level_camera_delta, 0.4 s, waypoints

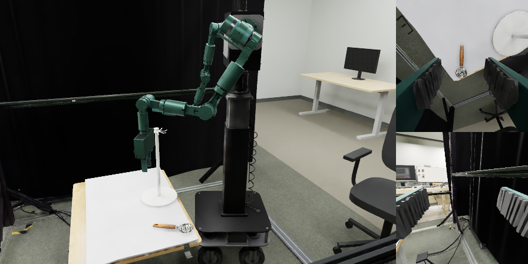R -326 596 2162, -99 -11 0, 0 0 100, 80. L -239 621 1235, 0 100 1, 15 -1 99, 49. Base. Camera 957, 0 34 94, 100 0 0

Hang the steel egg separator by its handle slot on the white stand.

R500543500499500514500 L515548500499504501499 B500500500
